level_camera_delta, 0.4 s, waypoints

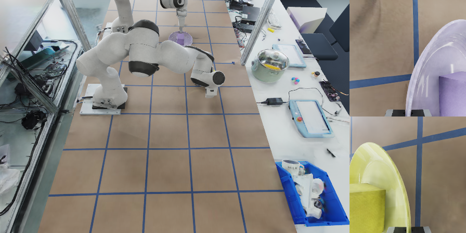R 242 930 852, -3 80 61, 3 61 -79, 4. L 78 936 1427, -1 89 -46, 0 -46 -89, 5. Camera 1010, 3 85 53, 100 -3 0

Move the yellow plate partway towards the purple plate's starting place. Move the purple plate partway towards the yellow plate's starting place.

R531508637505503500496 L480500380501498499495
